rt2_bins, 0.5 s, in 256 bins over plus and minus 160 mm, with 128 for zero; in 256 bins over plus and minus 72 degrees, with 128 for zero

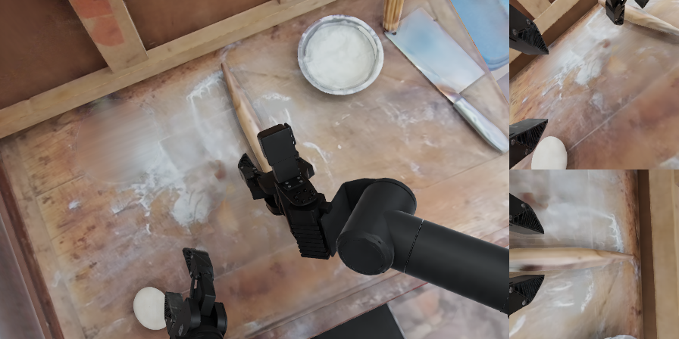R 430 -118 33, 65 3 -76, 1 -100 -3, 50. L 290 83 109, 69 0 -72, -56 63 -53, 79. Camera 188 5 1090, 21 -9 -97, -39 -92 0

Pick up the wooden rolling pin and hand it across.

0 133 129 121 128 128 128 137 128 128 128 128 128 128 66
